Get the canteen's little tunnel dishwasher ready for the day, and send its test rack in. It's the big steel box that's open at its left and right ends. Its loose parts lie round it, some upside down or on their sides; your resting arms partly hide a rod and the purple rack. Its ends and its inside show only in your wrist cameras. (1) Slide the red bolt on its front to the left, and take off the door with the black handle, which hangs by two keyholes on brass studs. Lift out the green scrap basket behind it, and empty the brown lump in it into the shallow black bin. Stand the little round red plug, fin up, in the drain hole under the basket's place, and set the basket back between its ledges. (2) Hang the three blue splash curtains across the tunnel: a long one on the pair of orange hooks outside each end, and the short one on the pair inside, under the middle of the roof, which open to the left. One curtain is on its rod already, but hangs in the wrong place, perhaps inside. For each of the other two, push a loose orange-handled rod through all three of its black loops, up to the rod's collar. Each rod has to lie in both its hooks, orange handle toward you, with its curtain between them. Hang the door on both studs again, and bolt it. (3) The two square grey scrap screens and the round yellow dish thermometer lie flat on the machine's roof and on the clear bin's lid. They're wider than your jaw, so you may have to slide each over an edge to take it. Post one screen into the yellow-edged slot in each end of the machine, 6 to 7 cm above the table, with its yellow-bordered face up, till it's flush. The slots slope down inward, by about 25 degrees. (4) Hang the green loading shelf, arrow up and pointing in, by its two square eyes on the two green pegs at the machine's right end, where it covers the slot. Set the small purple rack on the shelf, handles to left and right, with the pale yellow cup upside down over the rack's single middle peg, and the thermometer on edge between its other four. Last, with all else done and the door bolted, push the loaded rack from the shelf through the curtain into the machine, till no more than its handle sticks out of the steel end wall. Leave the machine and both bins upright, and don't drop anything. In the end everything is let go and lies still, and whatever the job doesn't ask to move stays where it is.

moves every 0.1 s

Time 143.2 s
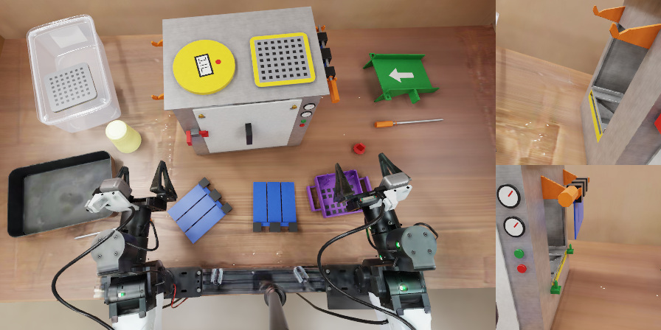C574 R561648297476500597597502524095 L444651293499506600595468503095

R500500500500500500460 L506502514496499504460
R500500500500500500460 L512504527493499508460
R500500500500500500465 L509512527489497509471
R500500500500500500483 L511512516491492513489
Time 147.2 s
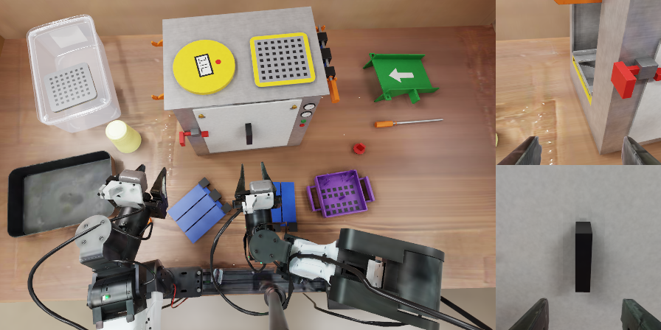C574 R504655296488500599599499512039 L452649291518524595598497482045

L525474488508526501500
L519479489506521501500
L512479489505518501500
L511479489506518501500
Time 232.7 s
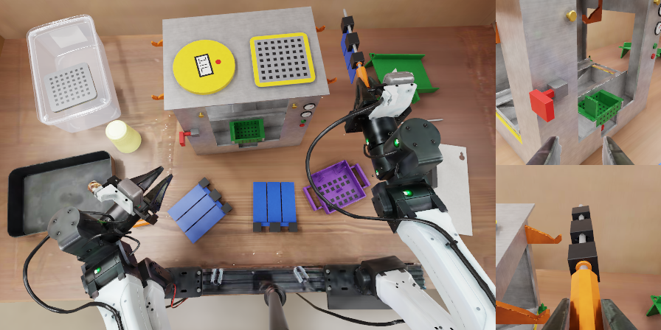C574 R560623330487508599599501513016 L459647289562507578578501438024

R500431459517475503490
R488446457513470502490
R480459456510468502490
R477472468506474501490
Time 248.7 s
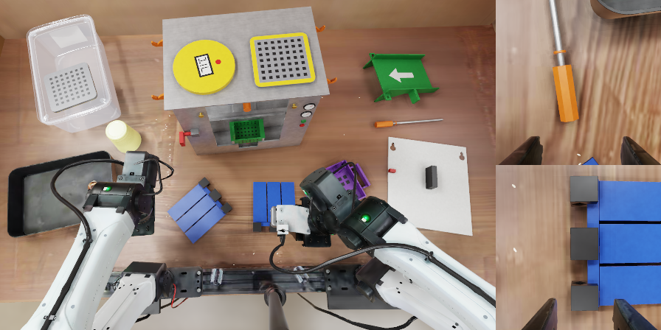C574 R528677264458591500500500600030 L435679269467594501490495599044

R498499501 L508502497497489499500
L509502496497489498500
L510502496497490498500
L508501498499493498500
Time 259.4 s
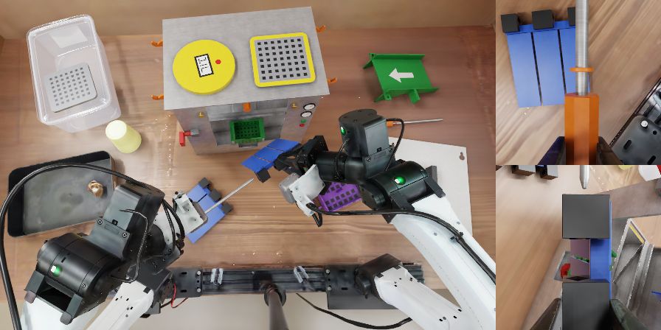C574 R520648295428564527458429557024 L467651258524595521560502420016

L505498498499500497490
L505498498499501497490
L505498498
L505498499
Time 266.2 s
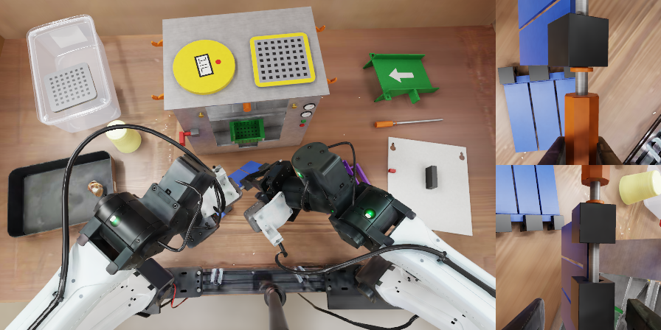C574 R506649281429566523456432559044 L482651268525595519560500420016

R532472496501503501500
R522468499504501504500
R521474507501507504500
R527486513496513502500
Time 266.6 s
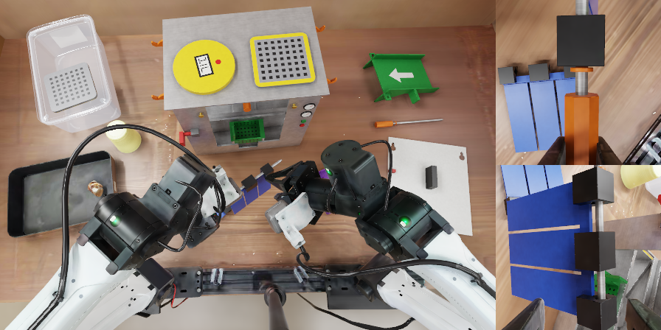C574 R516644281431567526460434564044 L482651268525595519560500420016

R530491516494517502500 L492488500501495497490
R527490517494518503500 L483476500502489495490
R521491514495515503500 L479469501502487494490
R522493513494516502500 L477467501504485493490
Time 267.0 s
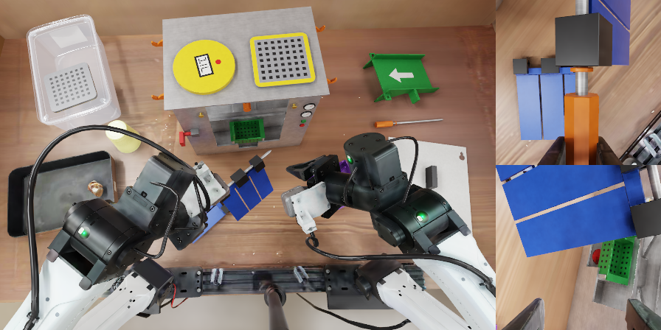C574 R525646285437570532472440575044 L477643268527593525567500426016

R524494513493517502500 L476468500504484494490
R521493513495516502500 L478473498503485495490
R523493513495517503500 L477473497504485495490
R527495513494519502500 L474473495504483495490
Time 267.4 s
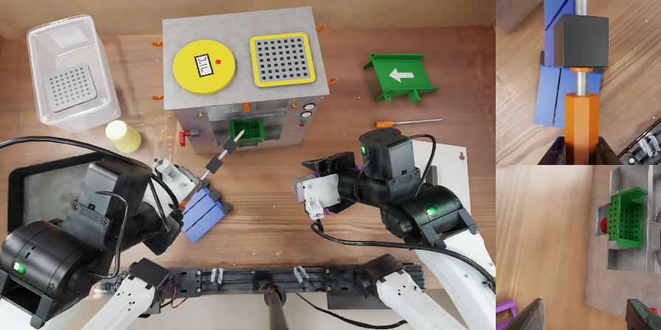C574 R533648288443574536486448584044 L469633268527590535579500439016

R522494511495516502500 L479479495504487496490
R524494512495517502500 L479479495505486496490
R529496513494520501500 L476480493504483496490
R535499514492523501500 L472478494504480497490
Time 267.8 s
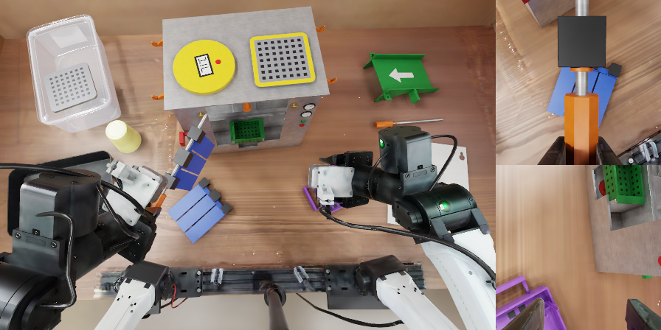C574 R542649291450577540503455589044 L460625266523586546590500456016

R536500514491524501500 L473479496505480497490
R537502514491524500500 L474485503502481497490
R538502514491524500500 L475489507500481497490
R537501513491524499500 L477495519497484495490
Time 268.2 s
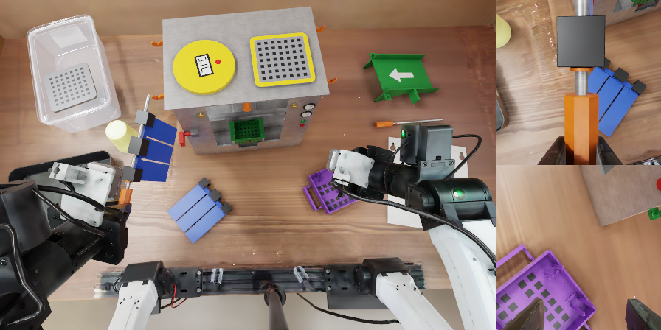C574 R554652294460582541526467591044 L450619266511583555598499482016

R537501512492523499500 L477502528493485493490
R528499509495518499500 L482506525493490493490
R526499508495517499500 L484507529494493492490
R526499507495516499500 L484506531496494491490
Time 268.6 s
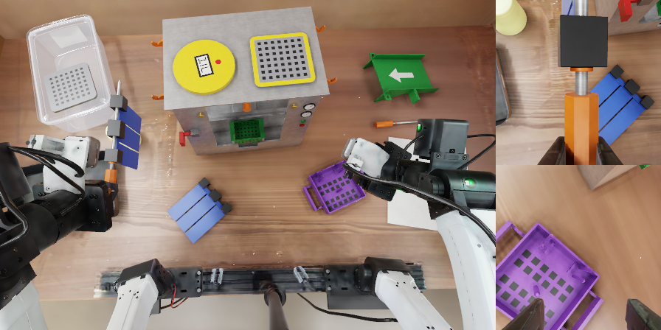C574 R562655296467585541543474587044 L443621275510586549599491497016

R529499508494517499500 L483506535497494490490
R530500508494517499500 L485510538496495489490
R530499508494518498500 L487511538497496488490
R530500507494518498500 L488512538497496487490
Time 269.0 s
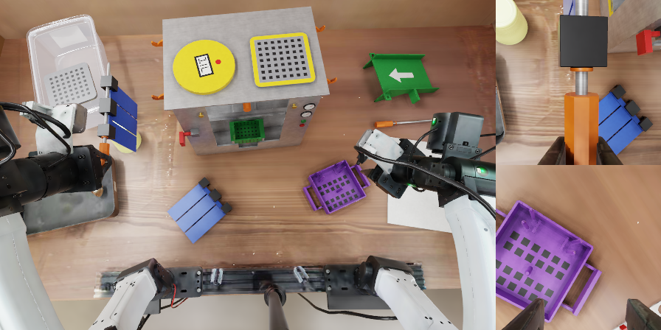C574 R571657297474588539557481580044 L437625288516588545598481503016

R530500506494518498500 L491511538498496487490
R531500506494518498500 L493510540499497486490
R531500505494518498500 L495510540499497486490
R532500505494518498500 L500511541499498486490
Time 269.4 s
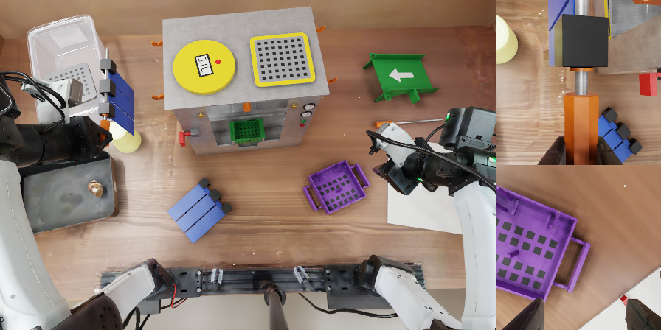C574 R579658298481591536570487571044 L434629302525586544595470506016

R532501505493518498500 L505511541500499486490
R532501505493518498500 L510511540500500487490
R533501504494518498500 L522510535500500489490
R533501503494518498500 L532509531500500492490
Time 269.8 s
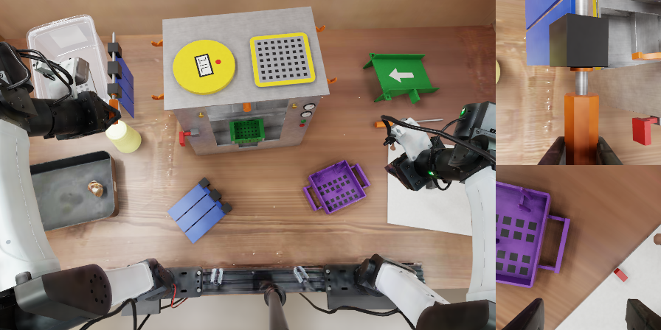C574 R587660298486594531581493558044 L436632315532583546592462505016

R533501503493518498500 L537509526499500494490
R537502503492520498500 L526510514497499494490
R542504503491523498500 L512513505494497495490
R546505502490525498500 L502512500494497497490
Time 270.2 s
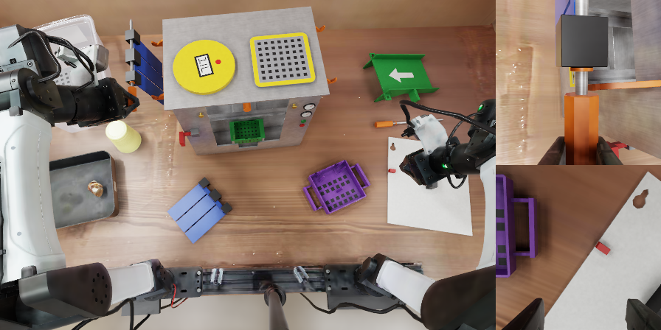C574 R598663299491597524591498541044 L444632320535581547591458505016

R548506500489526497500 L501511500495498498490
R548506499489526497500 L502511500496499499490
R548506499489526497500 L502510499497500499490
R534503499492518497500 L501509499
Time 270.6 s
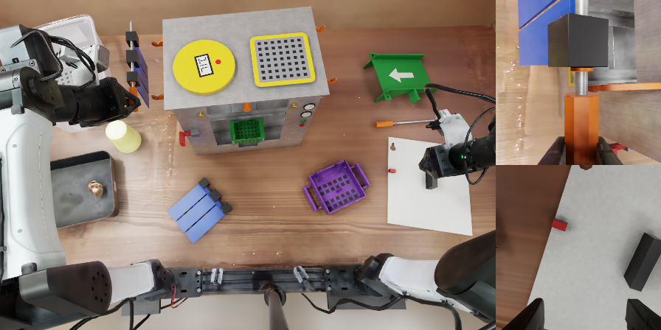C574 R611666299496599515598501518044 L444633321535581546590457506016

R531503499493517497500 L500509499
R530502499493516497500 L500506499
R532503499493516497500 L500504499
R524503498495512497500
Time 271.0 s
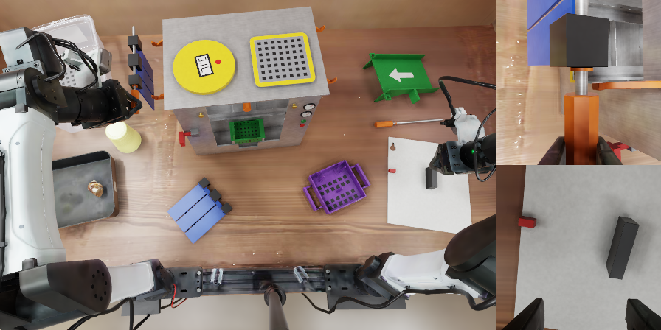C574 R618668299498600509600502503044 L444635320536582545590457507016

R521501498495511497500
R520500499496510497500
R520500499496510497500
R518501498496509497500
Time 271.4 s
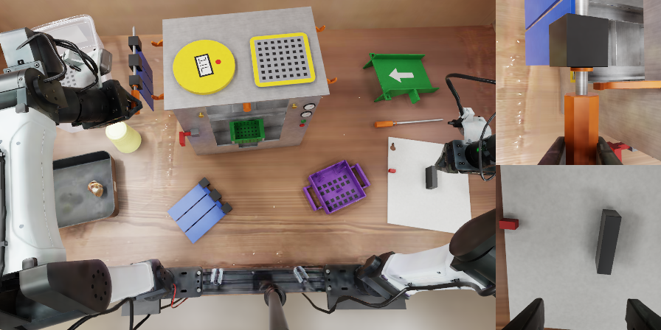C574 R622669299498600506600502495044 L444635320536582545590457507016

R518500498496508497500
R517500498496508498500
R517501498496508498500
R516500499496507498500
